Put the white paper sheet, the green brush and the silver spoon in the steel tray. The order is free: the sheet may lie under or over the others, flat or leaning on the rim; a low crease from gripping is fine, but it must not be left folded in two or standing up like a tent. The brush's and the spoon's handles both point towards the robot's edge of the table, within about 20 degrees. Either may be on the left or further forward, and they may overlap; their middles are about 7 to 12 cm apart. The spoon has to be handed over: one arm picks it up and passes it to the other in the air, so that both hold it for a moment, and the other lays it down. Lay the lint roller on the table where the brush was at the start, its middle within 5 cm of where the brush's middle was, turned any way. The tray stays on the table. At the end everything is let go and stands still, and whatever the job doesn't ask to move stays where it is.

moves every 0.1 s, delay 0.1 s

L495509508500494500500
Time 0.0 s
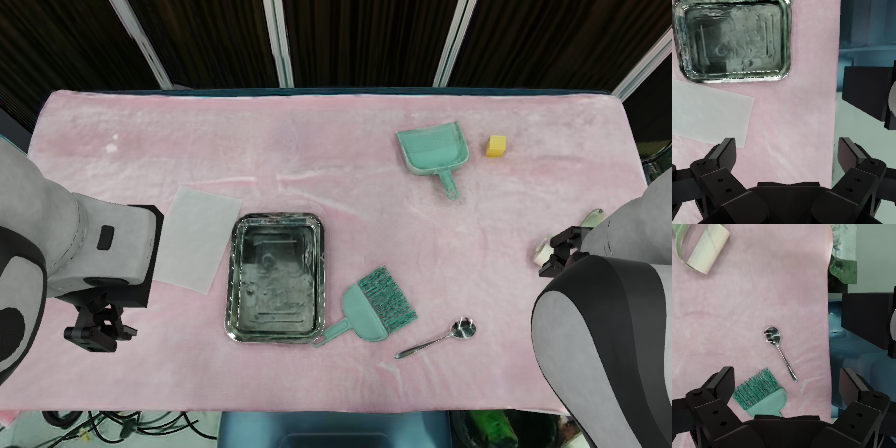C567 R565635277500600496492496400085e558546162 L438631282501600499498499400085e433547164

L491517517500488500500
L485528526500481500490
L481538531498478500490
L484537527497481500491
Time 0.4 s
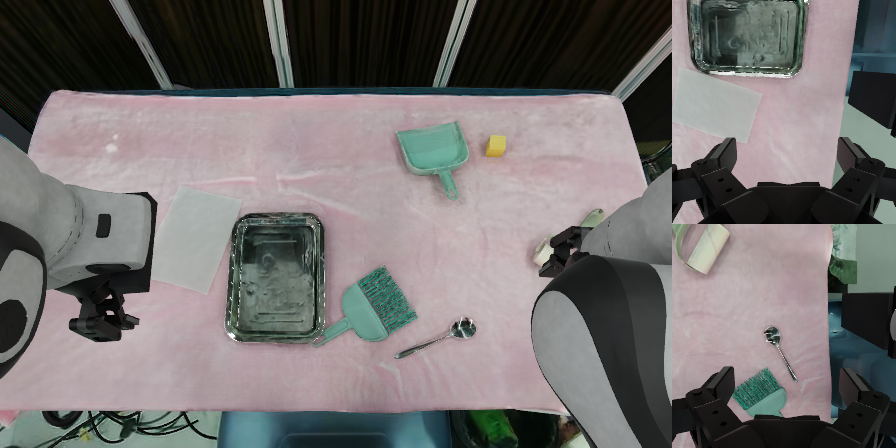C567 R565635277500600496492496400085e558546162 L436632286501600502509502400080e434546167

L484540528496480500494
L485538530497479500494
L488530527498482500495
L487531529498481500495
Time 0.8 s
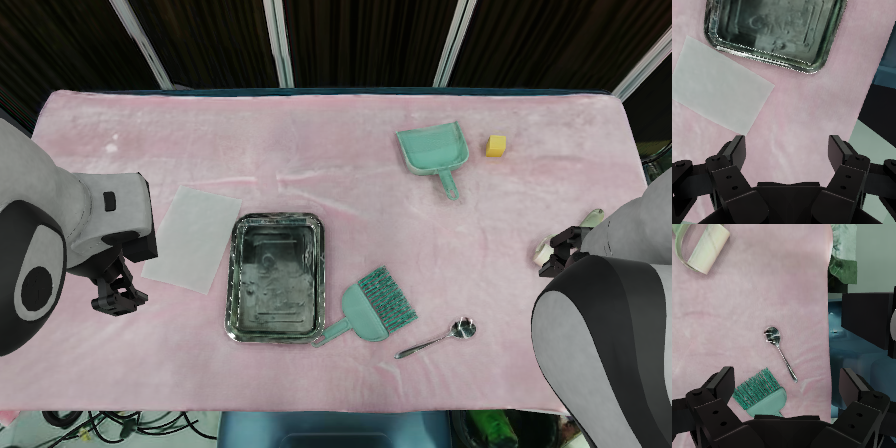C567 R565635277500600496492496400085e558546162 L431643293500600502529501404069e435541179

L486532532498479500495
L488528529498482500495
L487532531497481499494
L486534533497479499494
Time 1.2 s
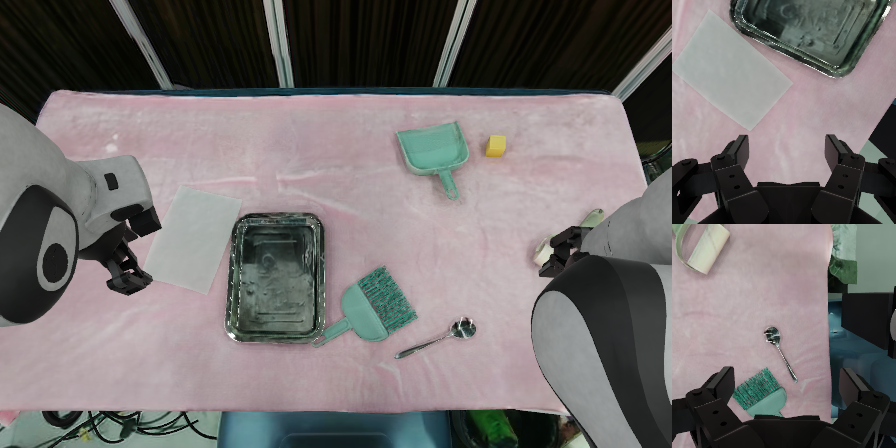C567 R565635277500600496492496400085e558546162 L426650300500600502546502411064e436539190

L489530530498482499495
L488533532498481499494
L487536534498479499494
L489531530498481499495
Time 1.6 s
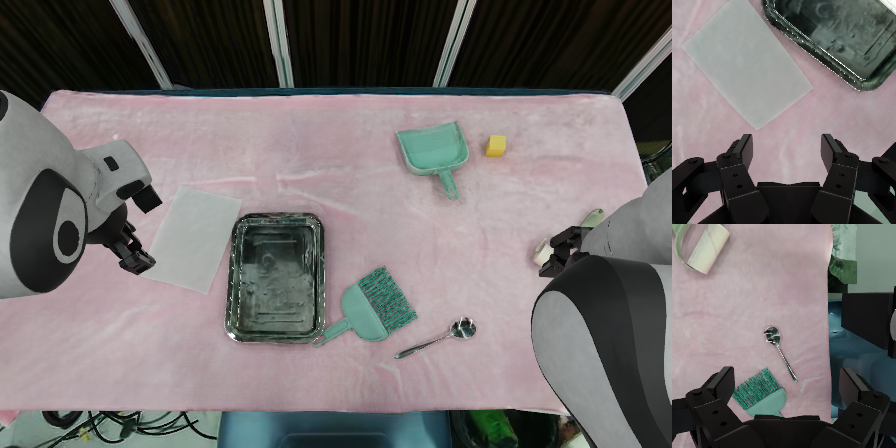C567 R565635277500600496492496400085e558546162 L422657308500600502562501422055e435538203

L488534531498481499494
L486536533498479499495
L488532530498482500494
L487534532498481500495
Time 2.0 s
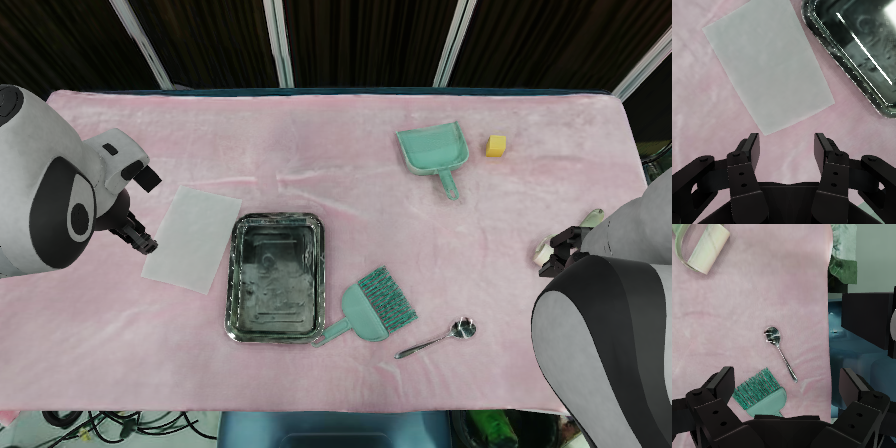C567 R565635277500600496492496400085e558546162 L418665315500600501576501436047e433540215

L485536534498480500494
L486532530499482500495
L484535531499481500494
L482538532499480500495
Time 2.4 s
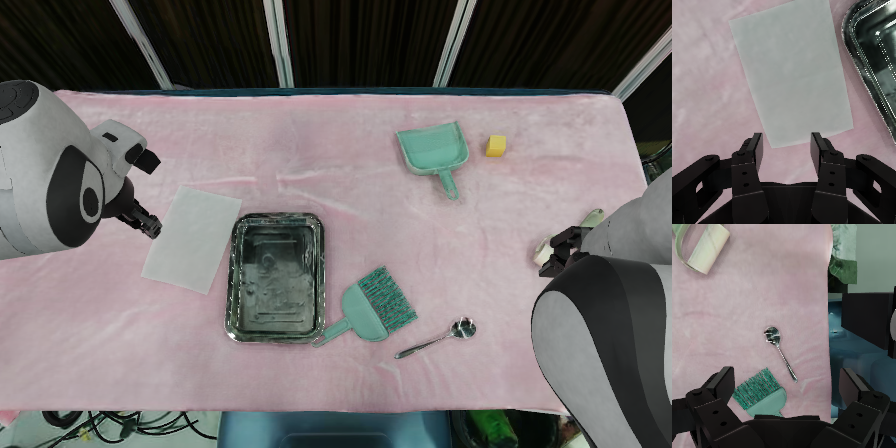C567 R565635277500600496492496400085e558546162 L415673323500600501587500451041e430543227

L484534529498482500494
L485539526498485500500
L488540523499488500500
L490540519499489500500
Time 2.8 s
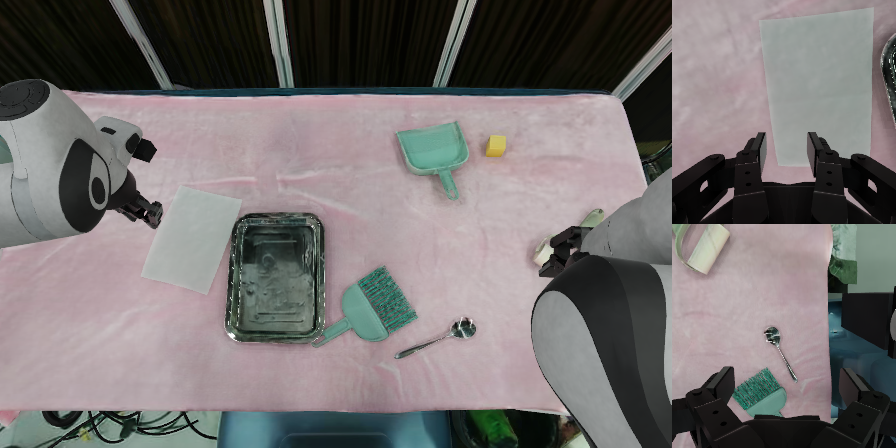C567 R565635277500600496492496400085e558546162 L411681330500600501594500467035e428547237

L492537515499491500500
L495532511499494500500
L497527509499496500500
L499523507
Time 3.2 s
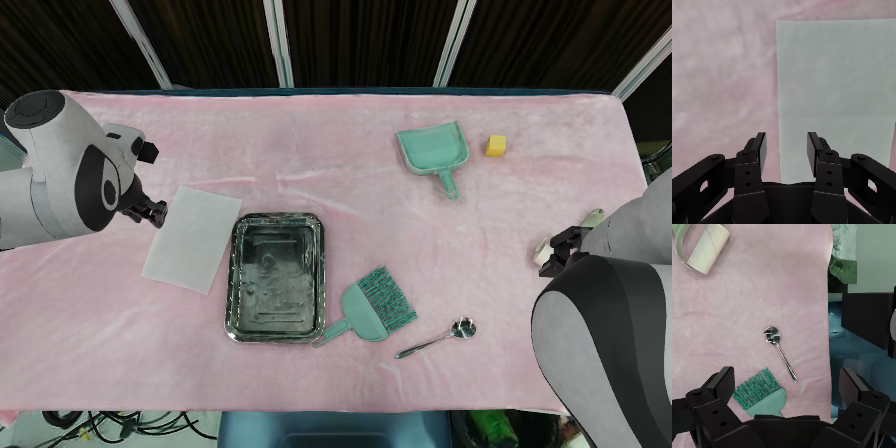C567 R565635277500600496492496400085e558546162 L409690333500600500596500474035e426552245

L499520506
L499518505
L499517505
L499517504
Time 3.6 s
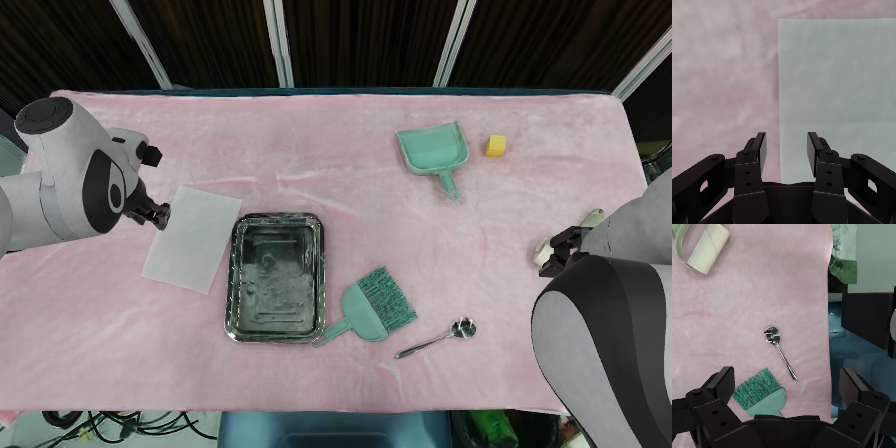C567 R565635277500600496492496400085e558546162 L409694334500600500597500474035e426554248

L499518504
L500515504
L500513504
L500510504
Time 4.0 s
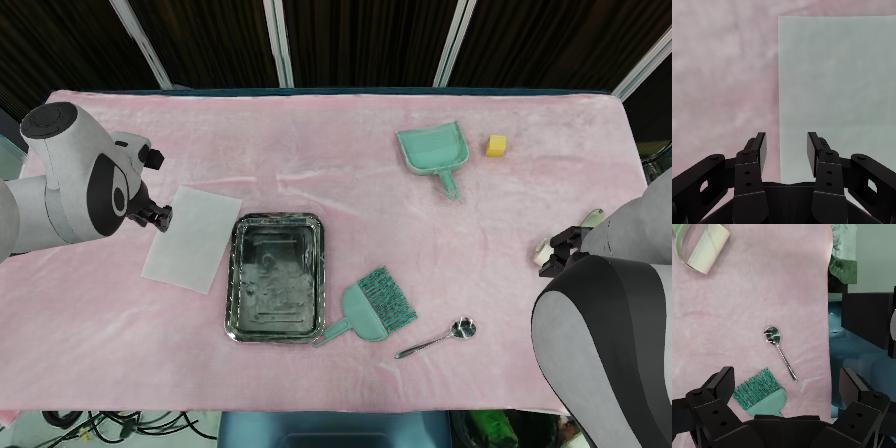C567 R565635277500600496492496400085e558546162 L409696334500600500597500474035e426555249

L500508504
L500508504
L500508504
L500508504
L500508504
L500508503
L500508503
L500507502
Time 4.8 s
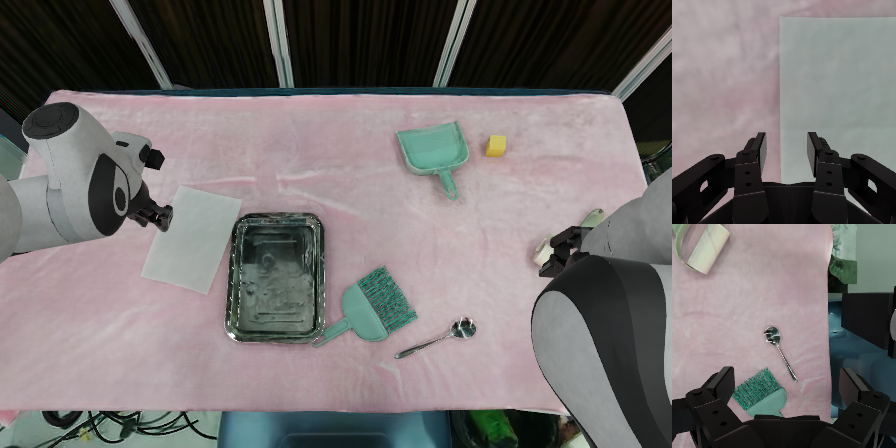C567 R565635277500600496492496400085e558546162 L409697334500600500597500475035e425556250

L501504502
L501503502
L501502502
L501502501
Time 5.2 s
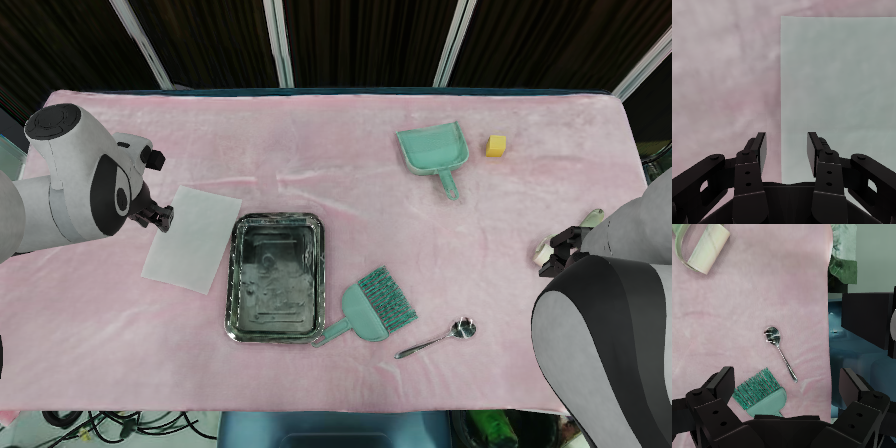C567 R565635277500600496492496400085e558546162 L409698334500600499597500475035e425556251

L501502501
L501502501
L501502501
L501502501
L501502501
L501502501
L501502501
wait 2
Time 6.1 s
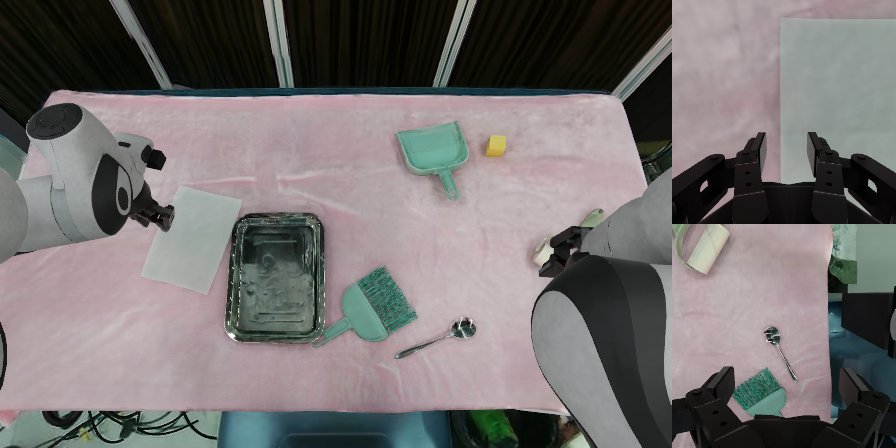C567 R565635277500600496492496400085e558546162 L409698335500600499597500475035e426556251

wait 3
L500503500
L500507500
L500510501500501500500
L500513501
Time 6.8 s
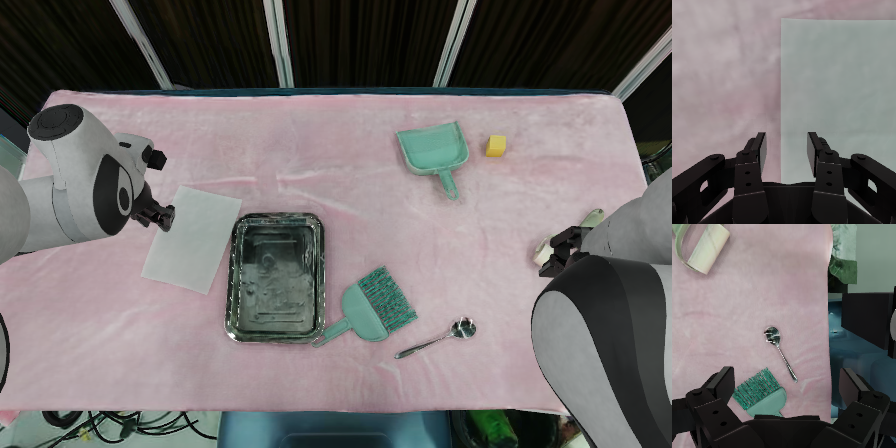C567 R565635277500600496492496400085e558546162 L409699335500600500597500476035e426557252

L500512501
L500511501
L500508501
L500506501
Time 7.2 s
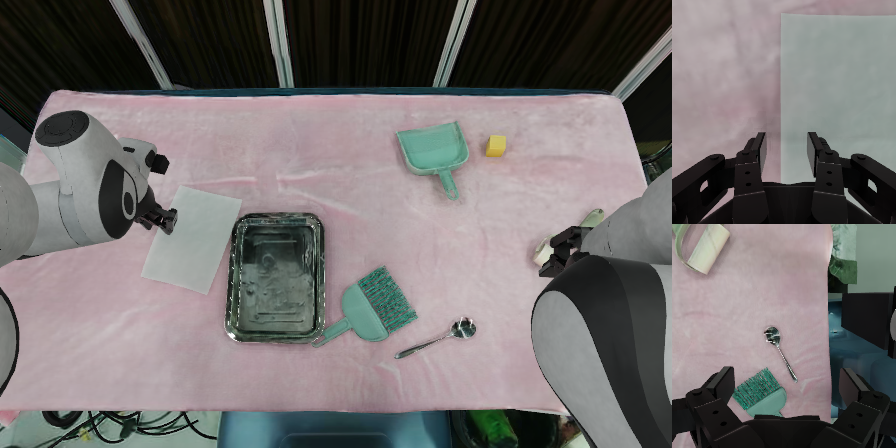C567 R565635277500600496492496400085e558546162 L409703335500600499597500476035e425559254

L500505501
L500504501
L500504501
L500505501
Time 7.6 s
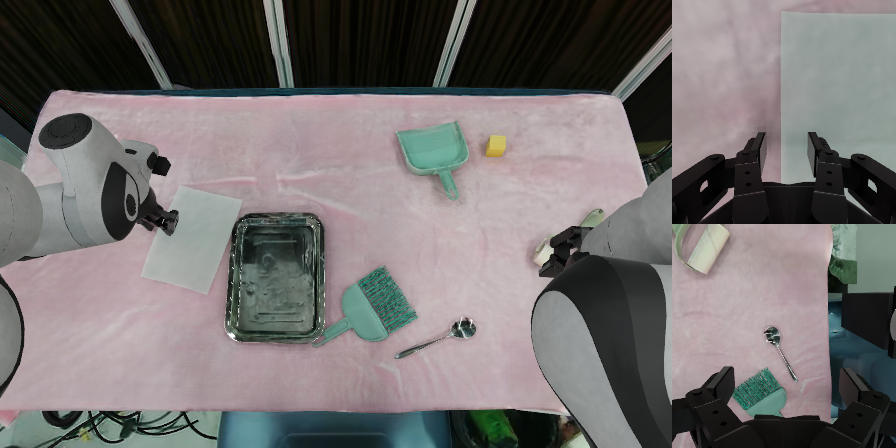C567 R565635277500600496492496400085e558546162 L409704335500600499597500476035e425560255

L500505501
L500505501
L500504500500502500491
L500502500500502500491
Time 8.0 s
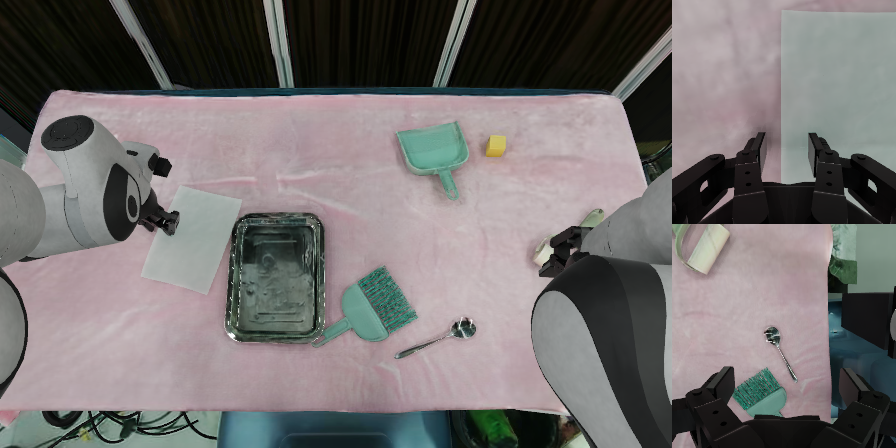C567 R565635277500600496492496400085e558546162 L409705335500600499597500476035e425560256

L500502500500502500492
L499503499
L499503499
L499503499
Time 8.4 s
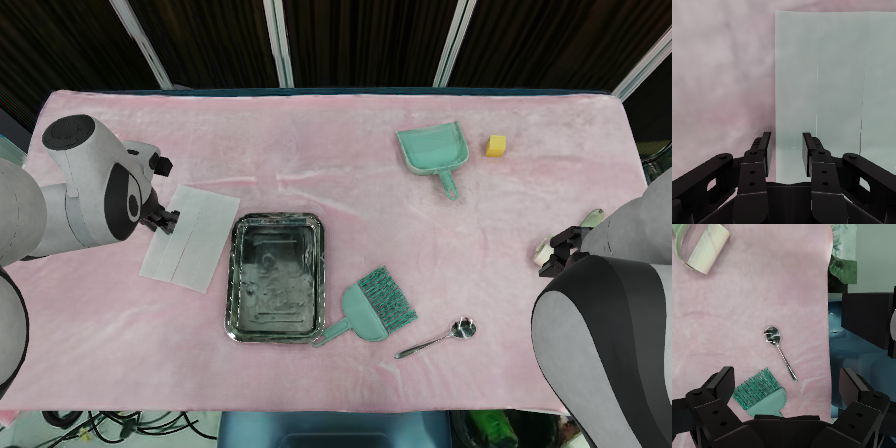C567 R565635277500600496492496400085e558546162 L409705335500600500597500475026e425560256

L499503499
L499503499
L499503499
L499503499
L499501499500501500494
L499500499500501500494
L499498499500501500489
L499497498500501500495
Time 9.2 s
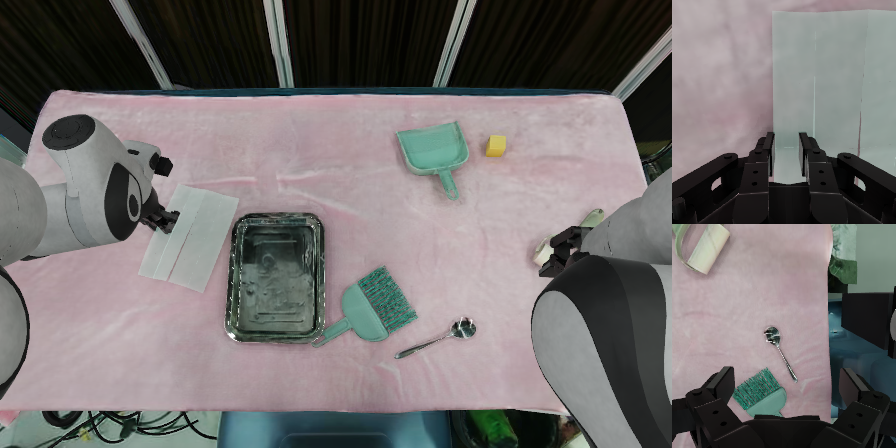C567 R565635277500600496492496400085e558546162 L409705336500600500597500475020e425560256

L499496498500500500489
L502496497500500499494
L502496497500500499485
L503496497500500499491
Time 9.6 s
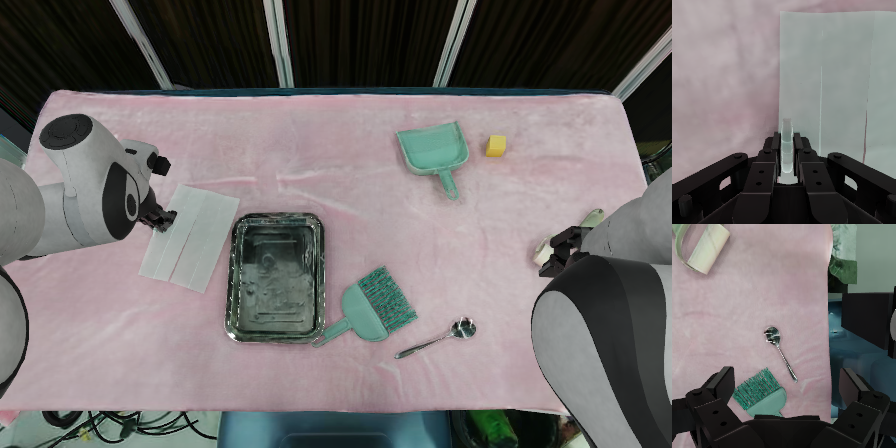C567 R565635277500600496492496400085e558546162 L408705336499600500597501474009e425560256

L503496497500500499491
L503496497500500499491
L503496497
L503496497
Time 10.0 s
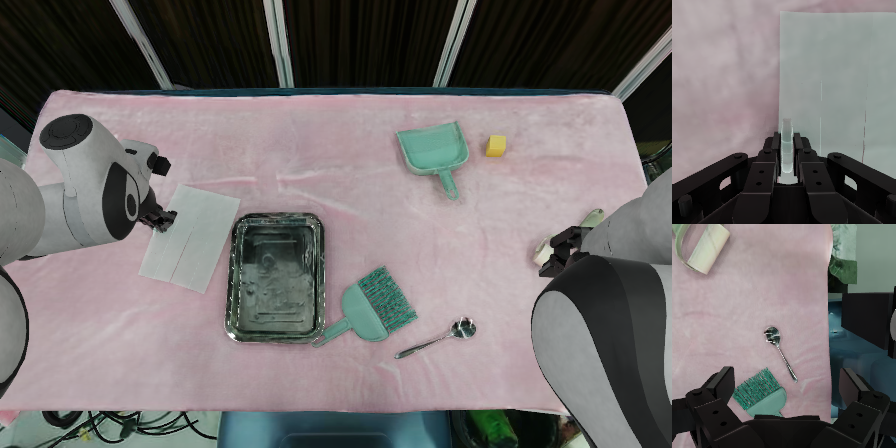C567 R565635277500600496492496400085e558546162 L408705336499600500597501474009e425560256

L503496497
L503496497
L503496497
L496483499
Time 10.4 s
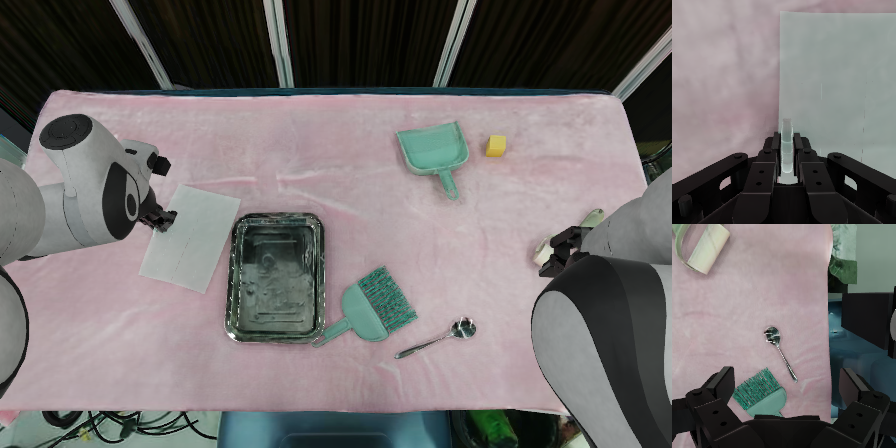C567 R565635277500600496492496400085e558546162 L408705336500600500597501474009e425560256

L488469501
L487447501
L488428500
L492415500499497500491
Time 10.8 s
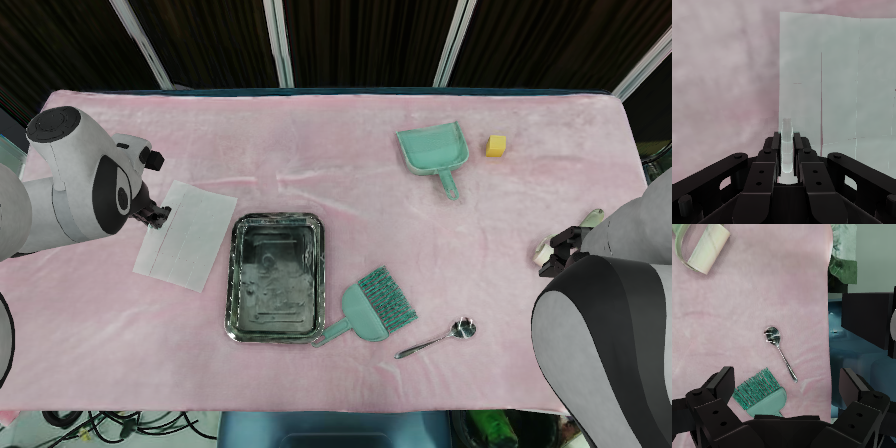C567 R565635277500600496492496400085e558546162 L406699336500600500597500474009e425557252

L496410499499496500491
L503413497499494500491
L509418494499493501491
L521438491499492501491
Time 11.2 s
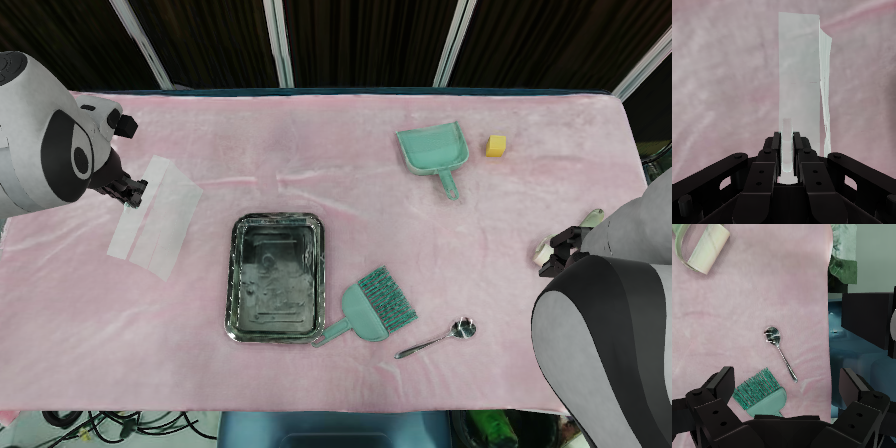C567 R565635277500600496492496400085e558546162 L406674337501600500597499475009e427548239

L532457488499492501491
L540471486499492501491
L545486482499493502491
L547494479499493502491
